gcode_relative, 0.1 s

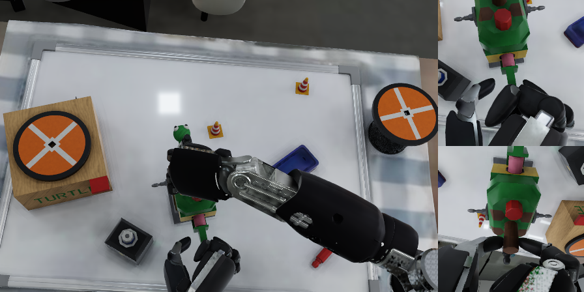R 393 79 164, 45 21 -87, -42 91 0, 17, tips 17 26 146, -1 66 139, -6 41 89, -15 37 86, -37 37 81. L 295 46 107, 61 11 -79, 18 -98 0, 35, tips 43 15 136, 57 73 125, 45 47 85, 53 47 79, 68 35 63. Camera 133 65 881, 39 -3 -92, 12 -99 8

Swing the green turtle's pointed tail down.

T1 G91 G1 X0.0 Y0.0 Z0.0 A0.0 B0.0 C0.0 S0.0
T2 G91 G1 X5.5 Y0.1 Z-7.0 A-0.2 B-0.1 C-0.1 S32.9
